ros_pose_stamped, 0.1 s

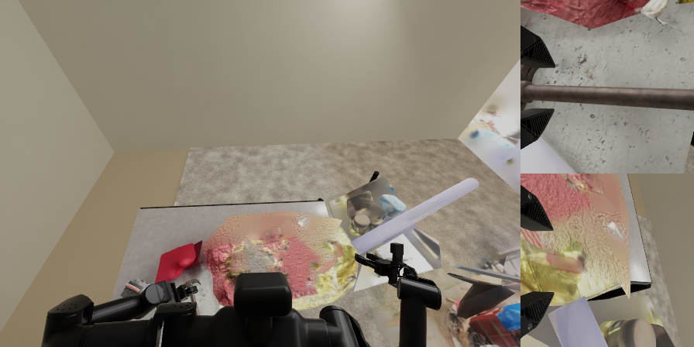R 397 -499 172, 67 37 -64, 20 -92 -33, 71. L 228 360 48, 32 -10 -94, -47 85 -24, 48. Camera -97 -16 1268, 69 3 -72, 3 -100 -1
right_pose: {position: {x: 0.3972, y: -0.4990, z: 0.1721}, orientation: {x: -0.906, y: -0.031, z: -0.376, w: 0.193}}
right_gripper: {position: 0.0705}
left_pose: {position: {x: 0.2284, y: 0.3604, z: 0.0477}, orientation: {x: -0.261, y: 0.951, z: -0.090, w: 0.142}}
left_gripper: {position: 0.0480}

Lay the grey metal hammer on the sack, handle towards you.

right_pose: {position: {x: 0.3971, y: -0.4988, z: 0.1719}, orientation: {x: -0.905, y: -0.030, z: -0.377, w: 0.193}}
right_gripper: {position: 0.0700}
left_pose: {position: {x: 0.2268, y: 0.3605, z: 0.0251}, orientation: {x: -0.261, y: 0.951, z: -0.089, w: 0.138}}
left_gripper: {position: 0.0398}
